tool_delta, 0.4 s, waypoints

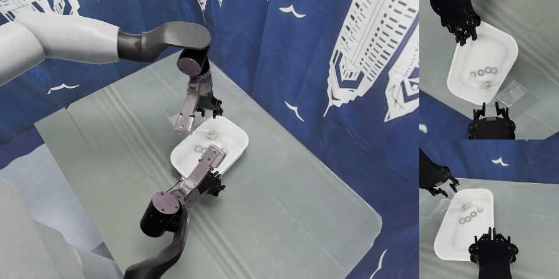R 20 692 304, 49 61 62, 74 7 -66, 3. L -3 659 506, 12 99 8, -96 10 27, 31. Camera 754, 0 85 53, 100 0 0

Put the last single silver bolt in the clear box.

R500500500500500500497 L477580504496500439490
